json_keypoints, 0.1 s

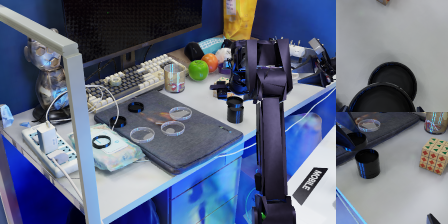R 225 -325 137, 75 58 -32, 60 -80 -2, 71. L 350 -143 92, 36 -48 -80, -79 -61 0, 52. Camera -198 897 725, 53 -68 -51, -79 -62 0
{"right": {"points": [134.8, -394.6, 175.3, 197.3, -288.9, 137.7, 252.6, -361.8, 136.1]}, "left": {"points": [306.7, -85.6, 188.6, 321.3, -164.6, 92.4, 378.6, -120.6, 92.1]}}

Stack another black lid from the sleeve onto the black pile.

{"right": {"points": [134.8, -394.6, 175.3, 197.1, -288.7, 137.7, 252.7, -361.9, 136.1]}, "left": {"points": [312.5, -105.6, 180.0, 328.5, -179.7, 81.9, 378.0, -142.8, 81.6]}}
